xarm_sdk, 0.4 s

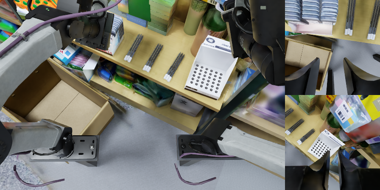R 177 -204 812, 90 0 -43, 17 -92 36, 15. L 304 113 601, 59 -22 -77, -34 -94 2, 46. Camera -116 -5 1154, 39 -2 -92, -1 -100 1
right.set_servo_cartesian([176.8, -204.2, 812.3, 140.3, -56.0, 44.9])
right.set_gripper_position(146)
left.set_servo_cartesian([303.6, 113.4, 600.5, 178.9, -39.3, -19.0])
left.set_gripper_position(447)

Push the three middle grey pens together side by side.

right.set_servo_cartesian([176.7, -204.2, 812.6, 140.4, -56.0, 44.8])
right.set_gripper_position(143)
left.set_servo_cartesian([299.2, 119.0, 602.8, 180.4, -39.0, -19.9])
left.set_gripper_position(445)
